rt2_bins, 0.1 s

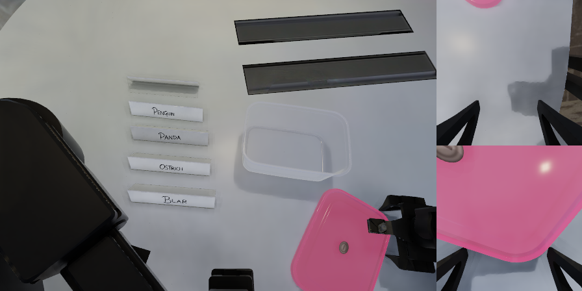R 283 -391 19, 3 3 -100, 99 -12 2, 94. L 170 -37 84, -1 -18 -98, -100 0 1, 69. Camera 271 2 562, 39 -2 -92, -1 -100 2

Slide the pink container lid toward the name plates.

0 124 132 128 129 129 125 14 128 128 128 128 128 128 77
